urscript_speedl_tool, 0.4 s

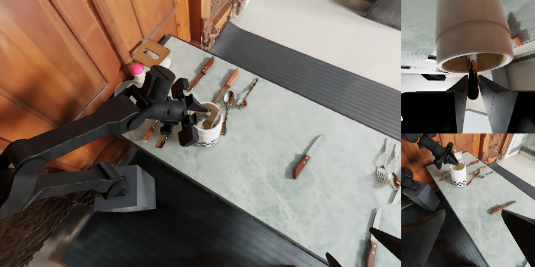R 249 373 -49, -32 64 70, 91 1 41, 86. L 12 538 279, 80 57 19, -18 -8 98, 12. Camera 710, 0 93 37, 100 0 0

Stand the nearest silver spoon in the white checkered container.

speedl(in_tool([0.000, 0.000, 0.000, 0.00, 0.00, 0.00]), a=5) # right
rq_move(0) # right
speedl(in_tool([0.000, 0.001, -0.001, -0.01, -0.01, 0.00]), a=5) # left
rq_move(152) # left
